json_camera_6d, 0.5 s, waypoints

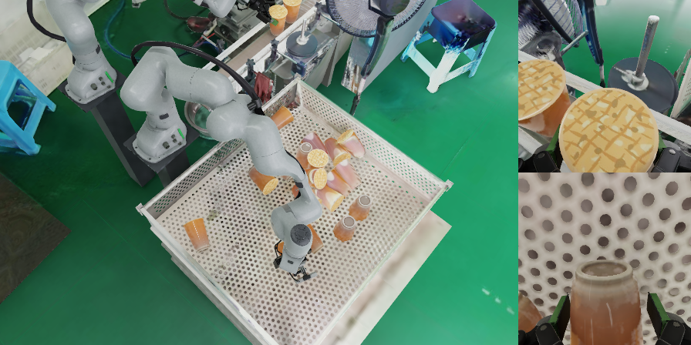R 125 350 1600, -2 45 89, -91 36 -20, 88. L 93 -713 1855, 84 39 38, -19 86 -47, 88. Camera 1399, 0 -47 -88
{"right": {"position": [0.125, 0.350, 1.600], "rotation": [0.408, 0.820, -0.401, -0.913, 0.357, -0.199], "gripper": 0.088}, "left": {"position": [0.093, -0.713, 1.855], "rotation": [0.510, -0.320, -0.798, -0.187, 0.865, -0.466], "gripper": 0.088}}

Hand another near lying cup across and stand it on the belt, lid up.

{"right": {"position": [0.128, 0.349, 1.596], "rotation": [0.402, 0.824, -0.399, -0.915, 0.353, -0.193], "gripper": 0.047}, "left": {"position": [0.056, -0.722, 1.852], "rotation": [0.516, -0.318, -0.795, -0.188, 0.864, -0.468], "gripper": 0.088}}
